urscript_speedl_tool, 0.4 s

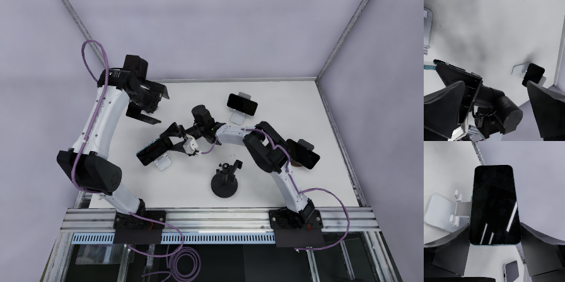R -202 721 412, -87 11 -47, -31 -88 37, 70. L -209 602 496, 3 91 41, 34 -40 85, 90. Camera 847, -2 87 50, 100 2 0

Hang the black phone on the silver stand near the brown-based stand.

speedl(in_tool([-0.002, -0.002, 0.001, 0.00, 0.00, 0.00]), a=5) # right
rq_move(171) # right
speedl(in_tool([0.000, 0.000, 0.000, 0.00, 0.00, 0.00]), a=5) # left
rq_move(1) # left
